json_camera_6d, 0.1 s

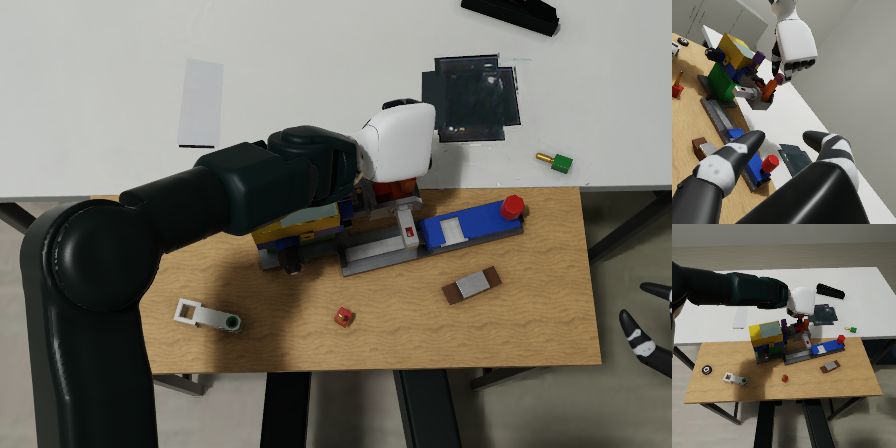R 339 86 796, -82 -53 20, 43 -81 -39, 30, tips 8 71 188, 24 121 186, 7 87 132, -14 98 127, -34 112 121. L 73 -88 907, 2 -1 100, 97 -23 -2, 21, tips 11 104 181, 1 134 195, 15 94 146, 37 102 140, 57 114 131. Camera 1017, 0 -29 -96
{"right": {"position": [0.339, 0.086, 0.796], "rotation": [-0.373, 0.233, -0.898, 0.430, -0.815, -0.389], "gripper": 0.030, "thumb": [0.008, 0.071, 0.188], "index": [0.024, 0.121, 0.186], "middle": [0.007, 0.087, 0.132], "ring": [-0.014, 0.098, 0.127], "little": [-0.034, 0.112, 0.121]}, "left": {"position": [0.073, -0.088, 0.907], "rotation": [-0.228, -0.974, -0.008, 0.974, -0.227, -0.024], "gripper": 0.021, "thumb": [0.011, 0.104, 0.181], "index": [0.001, 0.134, 0.195], "middle": [0.015, 0.094, 0.146], "ring": [0.037, 0.102, 0.140], "little": [0.057, 0.114, 0.131]}}

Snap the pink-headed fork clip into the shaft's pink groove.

{"right": {"position": [0.338, 0.086, 0.796], "rotation": [-0.373, 0.233, -0.898, 0.429, -0.815, -0.389], "gripper": 0.036, "thumb": [0.008, 0.072, 0.188], "index": [0.024, 0.120, 0.186], "middle": [0.007, 0.087, 0.132], "ring": [-0.014, 0.098, 0.127], "little": [-0.034, 0.112, 0.121]}, "left": {"position": [0.074, -0.087, 0.912], "rotation": [-0.224, -0.975, -0.009, 0.974, -0.224, -0.024], "gripper": 0.000, "thumb": [0.011, 0.104, 0.181], "index": [0.001, 0.134, 0.195], "middle": [0.015, 0.094, 0.146], "ring": [0.037, 0.102, 0.140], "little": [0.057, 0.114, 0.131]}}
